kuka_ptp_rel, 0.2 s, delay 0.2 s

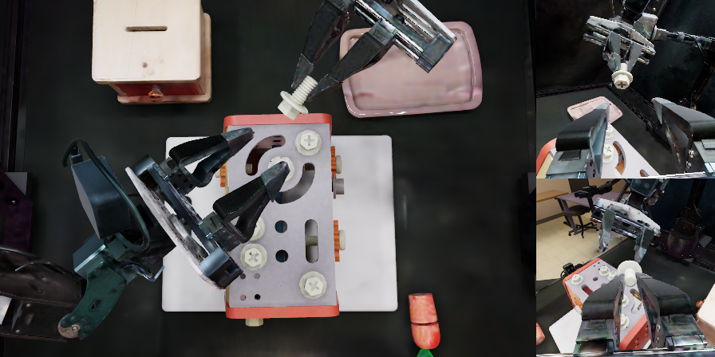R joints -45 13 3 78 88 -105, 136 -29 299, -73 66 -21, 68 73 -5, 12. L joints -15 -2 37 -66 -63 21, 74 17 286, 67 -74 2, -66 -58 48, 48. Camera 1 4 698, 12 1 -99, 0 -100 -1

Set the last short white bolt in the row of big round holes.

R: PTP_REL {A1 0.12, A2 0.69, A3 1.96, A4 3.15, A5 0.66, A6 0.14}
R: GRIP(0.0)
L: PTP_REL {A1 0.07, A2 -0.08, A3 -0.11, A4 -0.01, A5 0.15, A6 0.13}
L: GRIP(47.7)
